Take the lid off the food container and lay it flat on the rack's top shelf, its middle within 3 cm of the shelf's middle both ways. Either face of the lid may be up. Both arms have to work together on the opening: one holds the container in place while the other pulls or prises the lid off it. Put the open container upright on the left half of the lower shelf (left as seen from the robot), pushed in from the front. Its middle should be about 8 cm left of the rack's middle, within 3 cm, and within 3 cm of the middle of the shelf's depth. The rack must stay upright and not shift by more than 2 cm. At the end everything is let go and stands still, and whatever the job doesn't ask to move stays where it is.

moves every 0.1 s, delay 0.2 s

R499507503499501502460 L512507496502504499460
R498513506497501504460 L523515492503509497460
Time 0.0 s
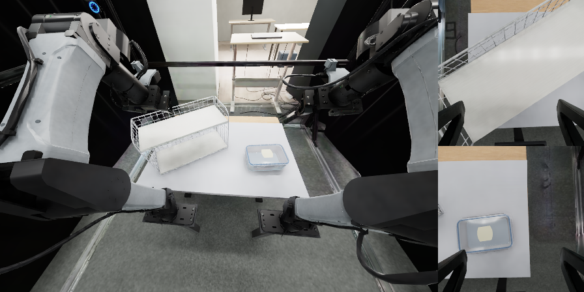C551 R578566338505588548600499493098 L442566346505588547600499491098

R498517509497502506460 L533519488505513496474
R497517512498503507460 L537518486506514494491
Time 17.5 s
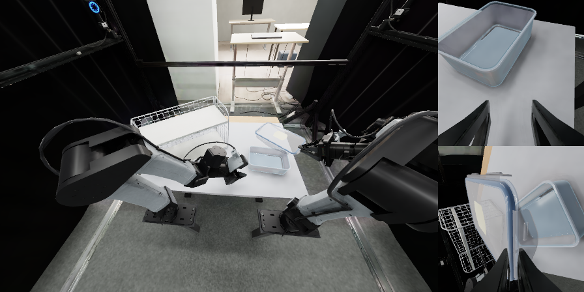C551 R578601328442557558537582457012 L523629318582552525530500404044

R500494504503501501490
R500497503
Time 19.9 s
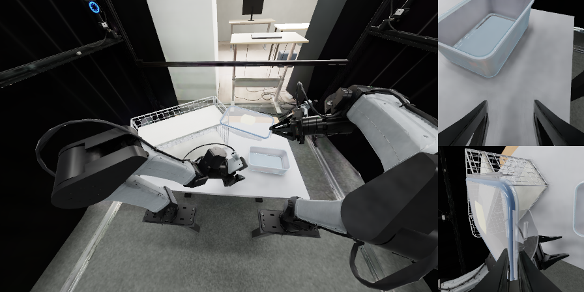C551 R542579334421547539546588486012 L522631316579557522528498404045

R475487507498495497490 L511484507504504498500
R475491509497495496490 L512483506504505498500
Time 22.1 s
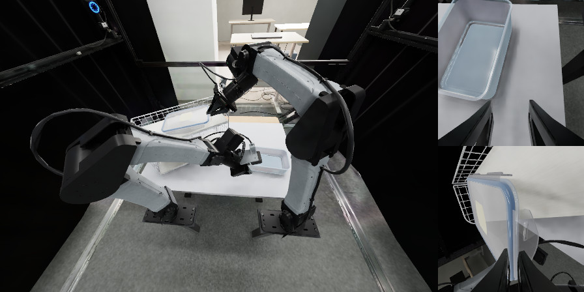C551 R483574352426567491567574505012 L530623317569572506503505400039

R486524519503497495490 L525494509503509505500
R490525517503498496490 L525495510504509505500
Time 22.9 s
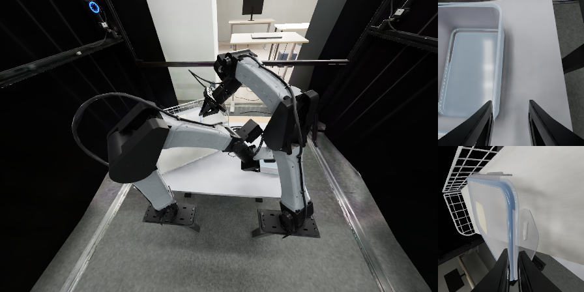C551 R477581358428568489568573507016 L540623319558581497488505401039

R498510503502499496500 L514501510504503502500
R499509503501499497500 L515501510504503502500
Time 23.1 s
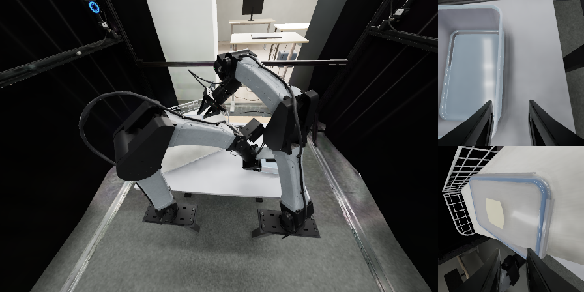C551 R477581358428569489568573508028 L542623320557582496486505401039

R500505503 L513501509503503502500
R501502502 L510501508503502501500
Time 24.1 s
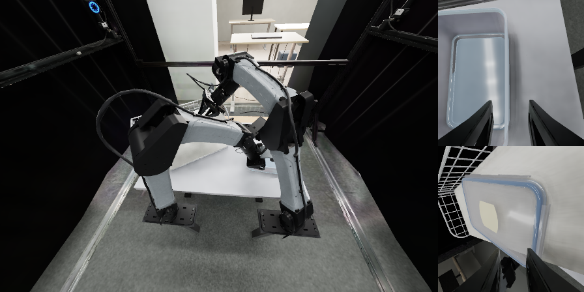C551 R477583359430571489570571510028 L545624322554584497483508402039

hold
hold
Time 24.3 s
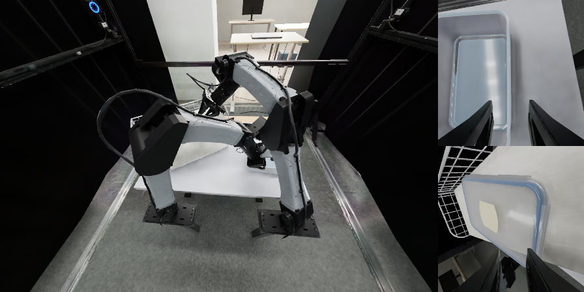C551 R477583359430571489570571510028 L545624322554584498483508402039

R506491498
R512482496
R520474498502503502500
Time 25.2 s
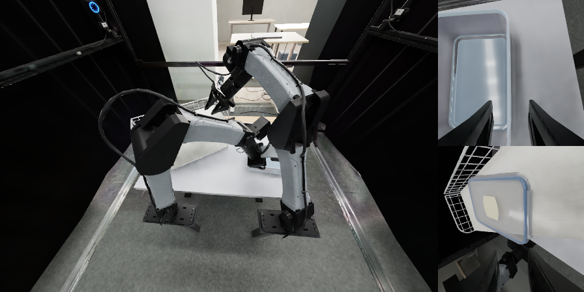C551 R489573358429570495570571504035 L547625322552585497483507402039

R541472496500514507519 L515512502503498508500
R541474495500514507509 L516514503502497509500
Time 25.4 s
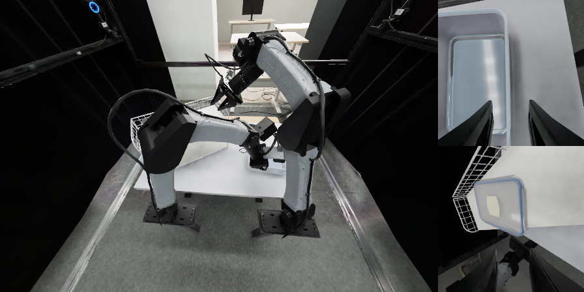C551 R496569359427569502569573501045 L549626322549587497481507402039

R542477495500515507518 L512515504502497508500
R543479495500515507517 L509515504502496506500
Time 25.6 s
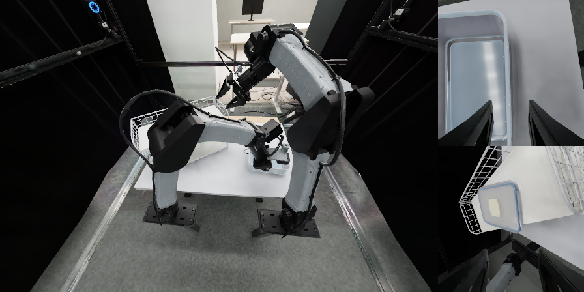C551 R503565359426567508567574495054 L552628321544590498481507402039

R543480494500515508508 L506515504502496505500
R543482495500515508508 L505515503501497504500
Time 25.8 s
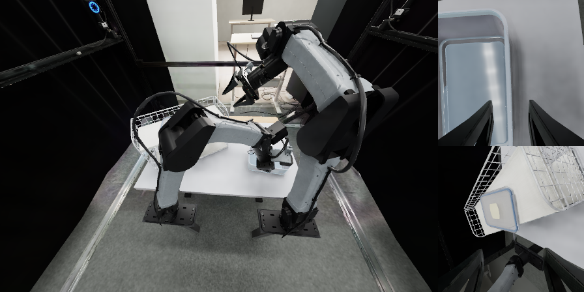C551 R510563359425565514564576490070 L554631322541591499481508402039

R542484495500515508507 L505515502501497503500
R539485495501514507500 L504514502501497503500
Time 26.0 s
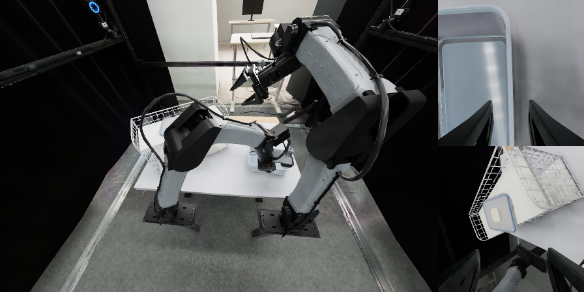C551 R518561360425563521561578485075 L555633322539592500482508402039

R527488494501510506500 L504510501501498502500
R521490493500508506500 L503504502
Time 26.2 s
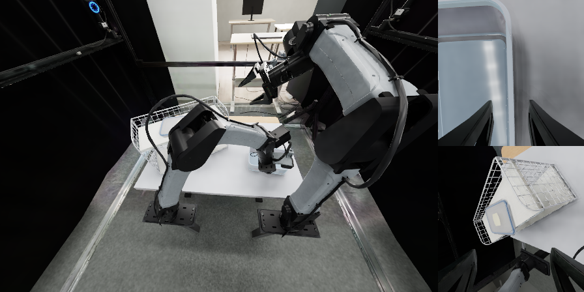C551 R525559360426561528558579481078 L555636322537593500482508402039

R519492494500507506500 L502501502
R520492494500507505500 L502500502
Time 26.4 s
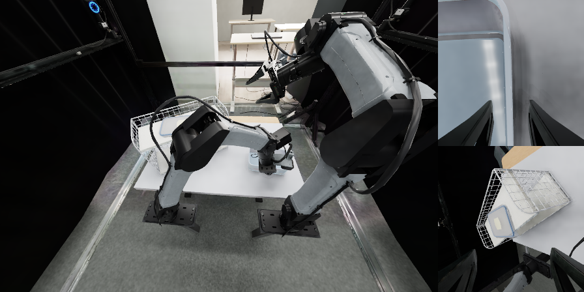C551 R529558360426560531556580478078 L555637322536593501482508402039

R517491494501506505500 L501500502
R513491493501505504500 L501500502
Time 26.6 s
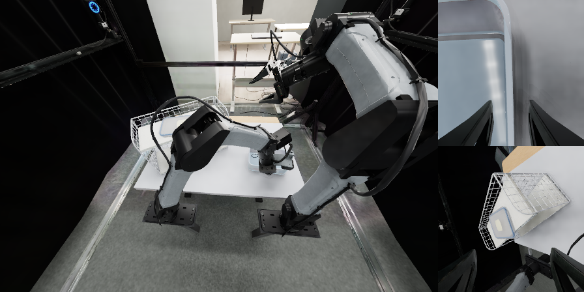C551 R532558360427559534553581476078 L556637322536593501482508402039

R510492493501504504500
R509493493501504504500
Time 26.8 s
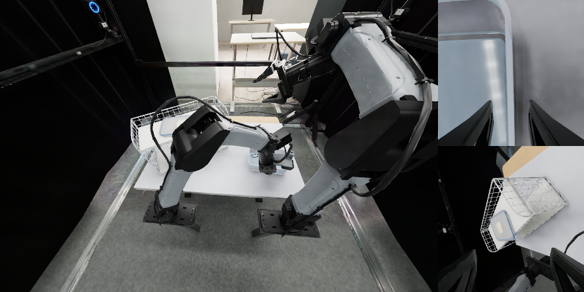C551 R535557360427558536552582475078 L556637322536593501482508402039

R509494493501504504500
R509494494501504504500
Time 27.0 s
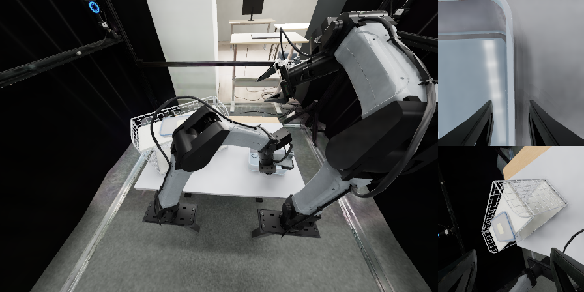C551 R536557360427557538551582474078 L556637322536593502483508402039

R509493494501504503500
R506494494501503503500 L500500500500500500461
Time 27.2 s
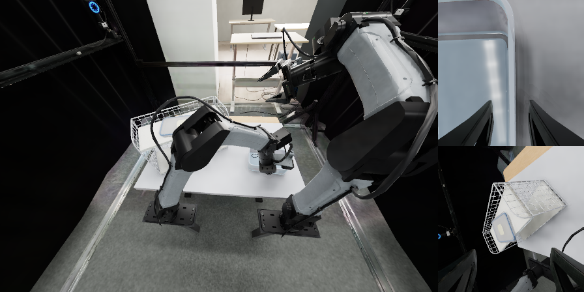C551 R538557360427557539550582473078 L556637323536593502483508402039

R503494494501502503500 L500500500500500500461
R501494493501501503500 L500500500500500500487
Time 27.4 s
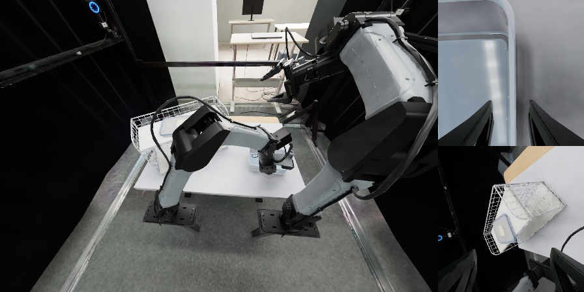C551 R539556360428556540549583473078 L556637323536593502483508402013

R501495494
R501495494
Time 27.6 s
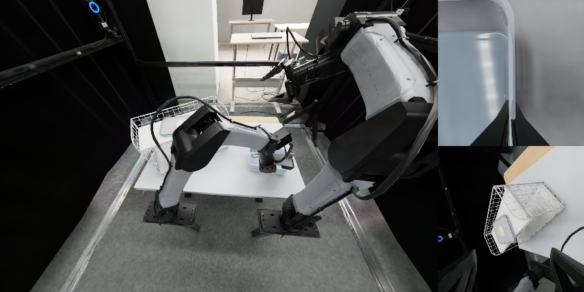C551 R539556360428556540549583473078 L556637322536593502483508402002

R501495494
R500495495
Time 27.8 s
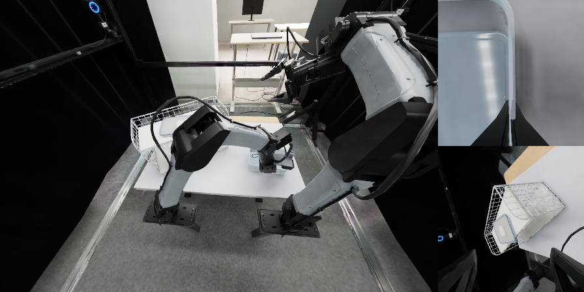C551 R539556360427556540548583473078 L556637322536593502483508402002

R500497497
hold
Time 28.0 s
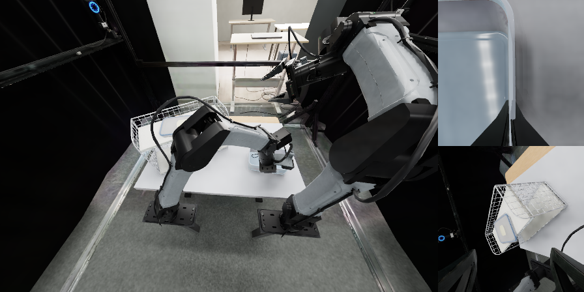C551 R539555359427555541548584473078 L556637322536593502483508402002

hold
hold
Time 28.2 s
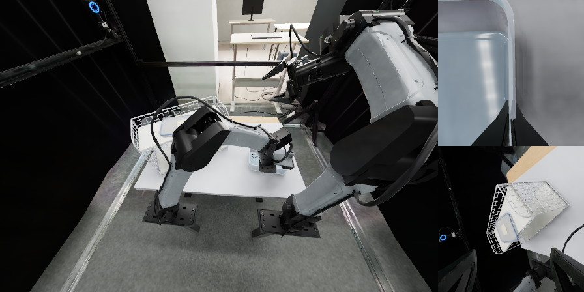C551 R539555359427554541547584473078 L556637322536593502483508402002

hold
hold
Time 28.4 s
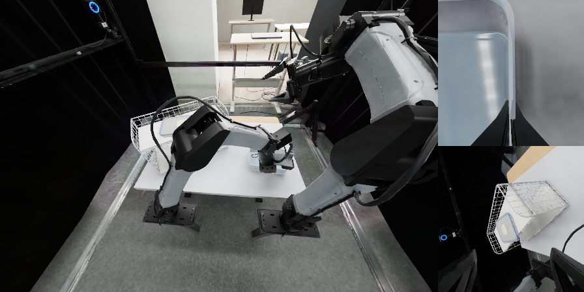C551 R539555359427554541547584473078 L556637322536593502483508402002

L497490500
L495480500500498500498
L481478499502494500498
L469476500504490499498
L457476499506487498498
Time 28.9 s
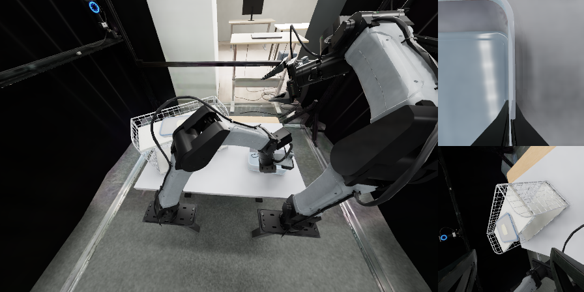C551 R539555359427554541547584473078 L554637322534594501484507401002

L471478502506490497498
L469482502506489498498
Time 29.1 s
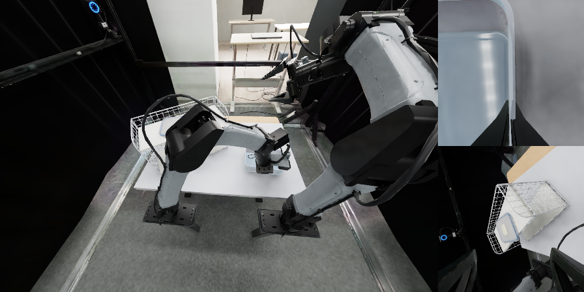C551 R539555359427554541547584473078 L548635320533594504489508401002

L464488502506488498498
L453489500506486499498
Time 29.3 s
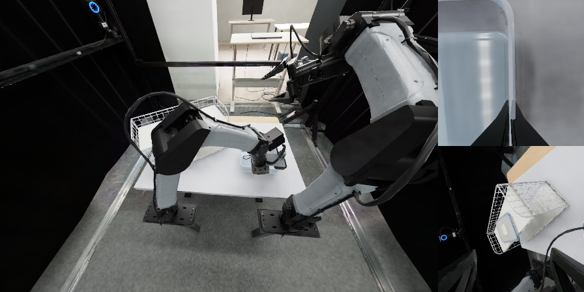C551 R539555359427554541547584473078 L544633320534594508494511401002

L465487503506488499498
L465487506506487498498
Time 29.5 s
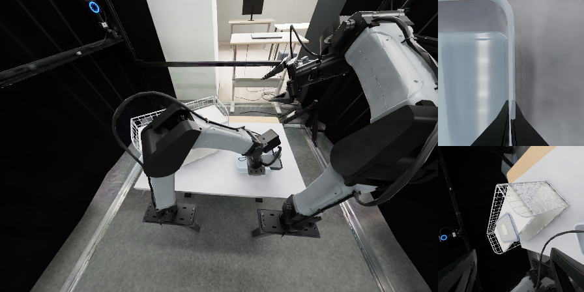C551 R539555359427554541547584473078 L537633319532594512499513401002

L460489506507486499498
L450491504507485500498
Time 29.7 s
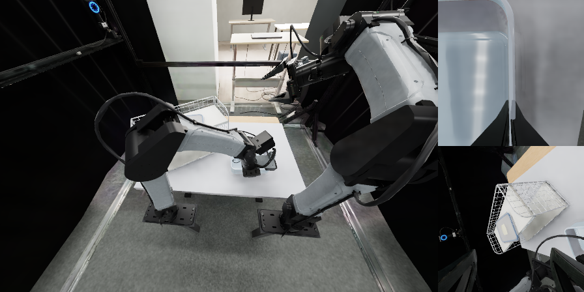C551 R539555359427554541547584473078 L533632319532594515504515401002

L463491506506487499498
L463491507507487498498
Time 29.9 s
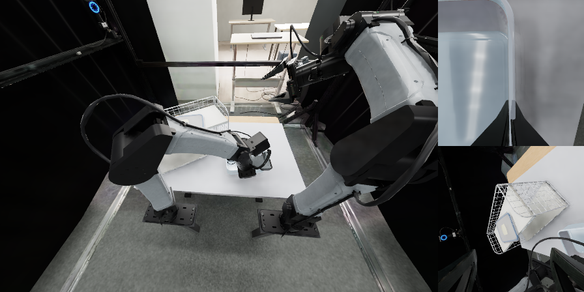C551 R539555359427554541547584473078 L525631318530594519510517402002

L459493506507487499498
L450494505507486500498
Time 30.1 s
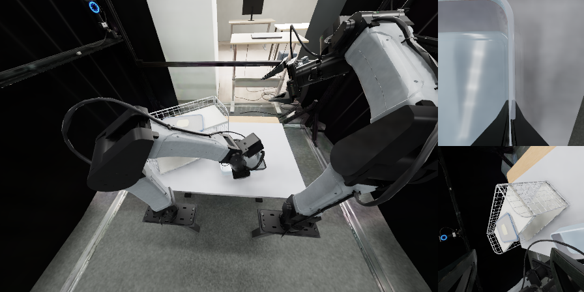C551 R539555359427554541547584473078 L521630318529593523515519403002

L463494506506488500498
L462496506506489500498
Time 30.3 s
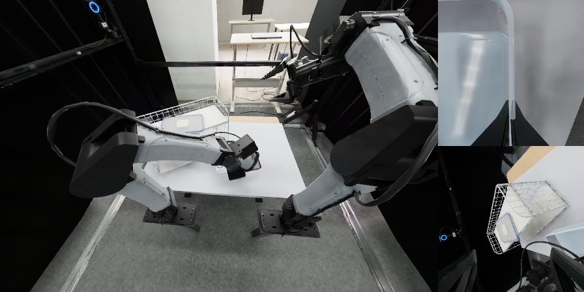C551 R539555359427554541547584473078 L514630318528592527521522405002

L457498504506489501498
L448498504506488502498
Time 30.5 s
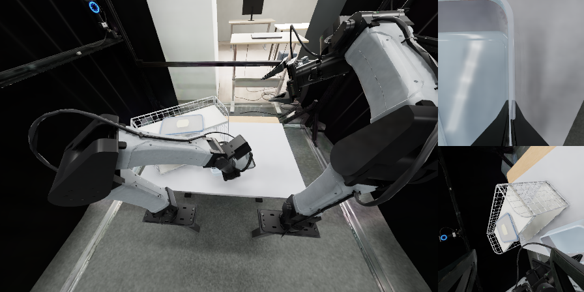C551 R539555359427554541547584473078 L510629318527591530526523406002

L462498504505491501498
L462499505505492501498
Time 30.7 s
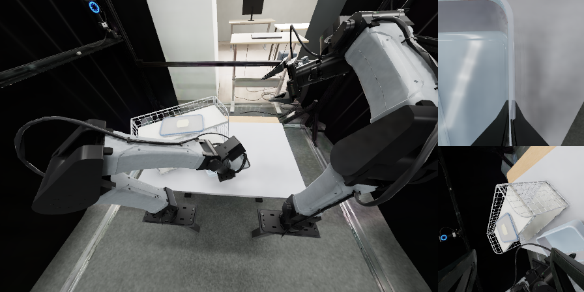C551 R539555359427554541547584473078 L503629318525591533530525408002

L458501504505493502498
L450501503506492503498
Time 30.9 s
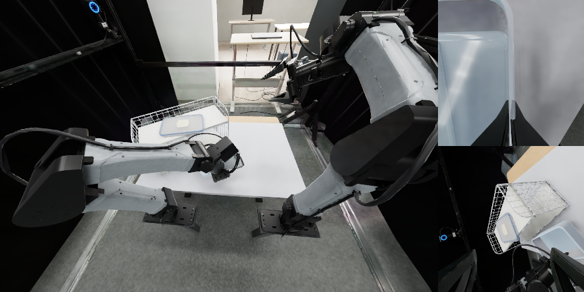C551 R539555359427554541547584473078 L499628319524590536534527410002

L450501503506494503498
L449502504506496503498
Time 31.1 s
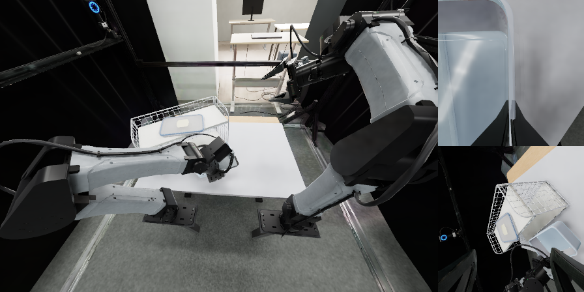C551 R539555359427554541547584473078 L491628319523590538539528412002

L452504503505498504498
L454505501504501504498
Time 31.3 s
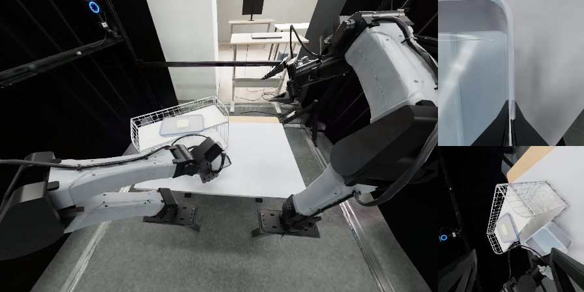C551 R539555359427554541547584473078 L484628320520588542543531415002

L455507499503503504498
L459507499502505503498
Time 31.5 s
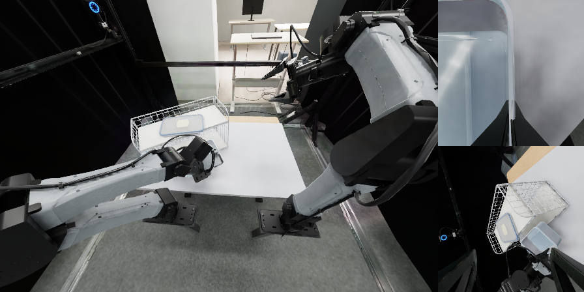C551 R539555359427554541547584473078 L476628321518587545546533417002

L461508498502507503498
L463508498502509503498
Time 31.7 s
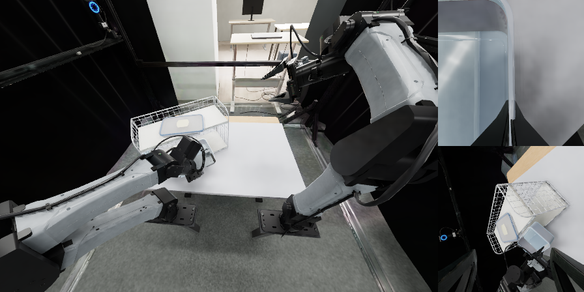C551 R539555359427554541547584473078 L467627322515586548548536420002

L470509496501511502498
L479511499501512501498
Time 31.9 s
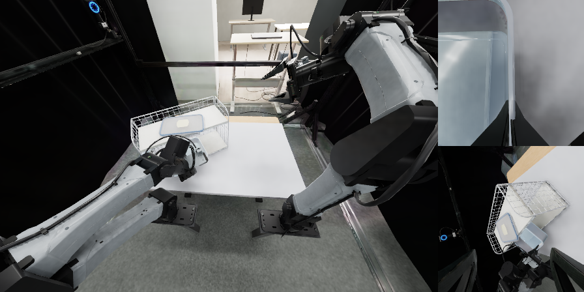C551 R539555359427554541547584473078 L459628323512586550550538422002

L484512501501513500498
L489515504501511500498
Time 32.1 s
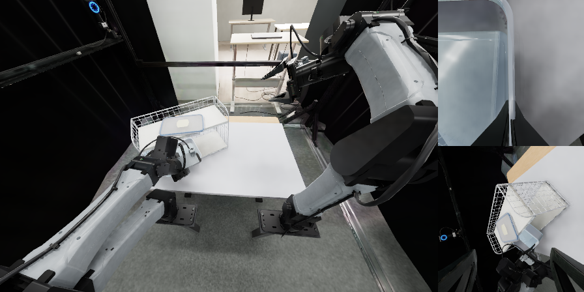C551 R539555359427554541547584473078 L453629324511586550549539422002

L493515506501511499498
L500512502500509498498
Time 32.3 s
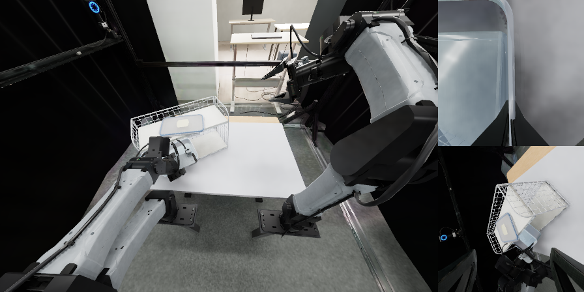C551 R539555359427554541547584473078 L449630325511586550547539421002

L504508498500508498498
L506505497501506498538
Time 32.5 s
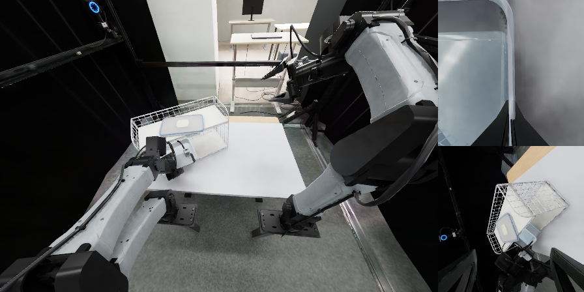C551 R539555359427554541547584473078 L448632326512586549544539419002

L505504497501504498538
L504504496500503498521
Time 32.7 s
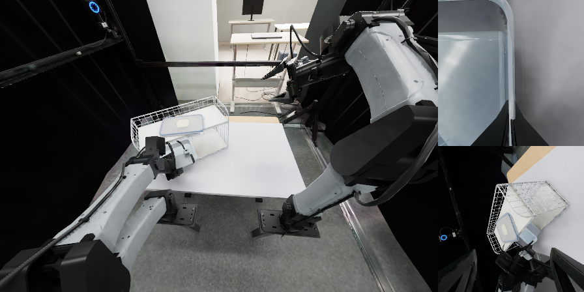C551 R539555359427554541547584473078 L448632327514586549542540418018

L504505496500502498500
L503505496
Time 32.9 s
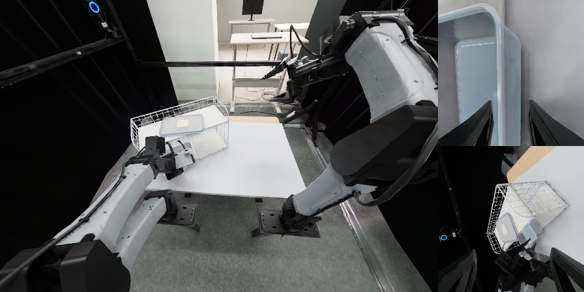C551 R539555359427554541547584473078 L449632327514586549541540418039

L502504497
L499500503504499503500
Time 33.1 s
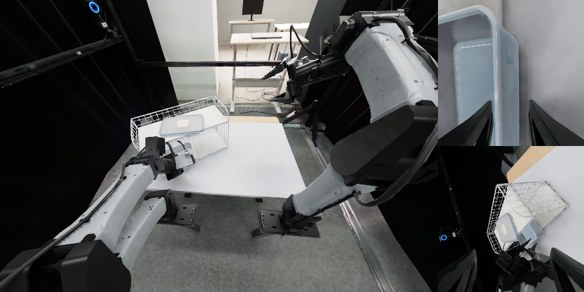C551 R539555359427554541547584473078 L449633326516586549541539418039

L495498508508497508500
L492497511510495512500
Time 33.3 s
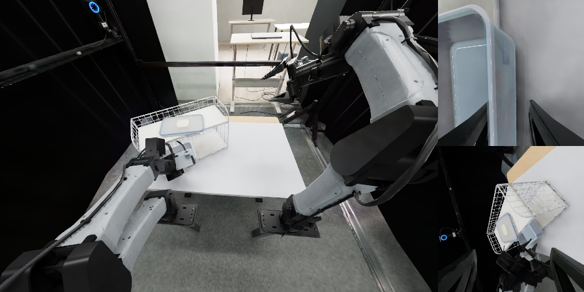C551 R539555359427554541547584473078 L449633326516585550540541418039

L489498511509493513500
L485499513509491514500
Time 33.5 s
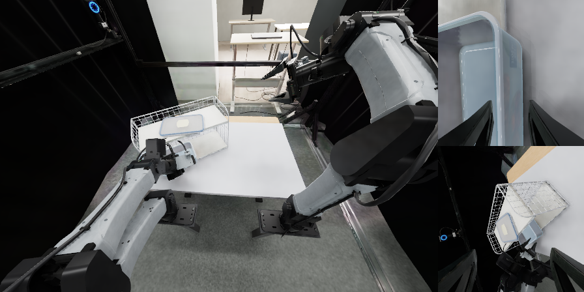C551 R539555359427554541547584473078 L449632329513582557538549421039

L482498515509490515500
L482499515508490514500
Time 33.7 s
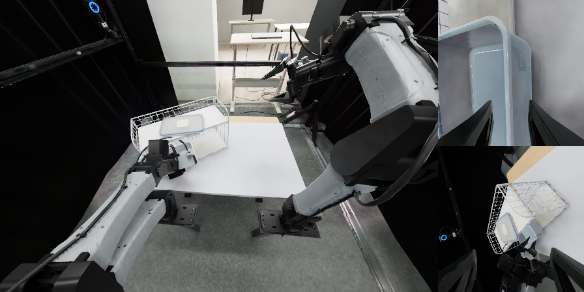C551 R539555359427554541547584473078 L449631331508578562536556425039

L481499513507490512500
L483502510504491511500
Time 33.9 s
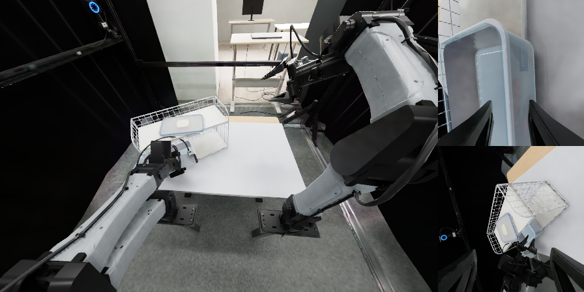C551 R539555359427554541547584473078 L447630335501574567534563430039

L487503505502493508500
L489503503501494507500
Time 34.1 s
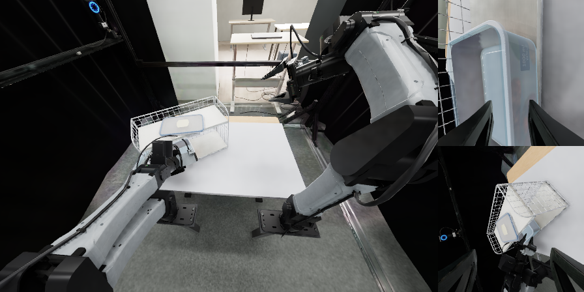C551 R539555359427554541547584473078 L446630337496571570533567434039

L490501504502495507500
L490501506502495507500
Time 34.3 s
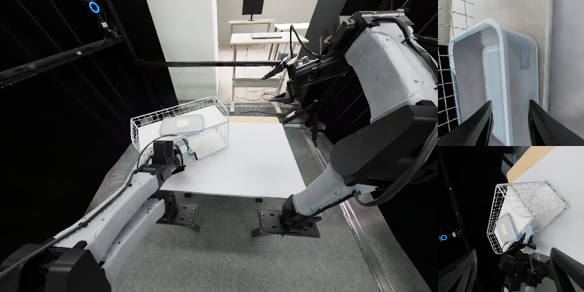C551 R539555359427554541547584473078 L445630338494570571533569435039

L490501506502495507500
L490501506502495508500
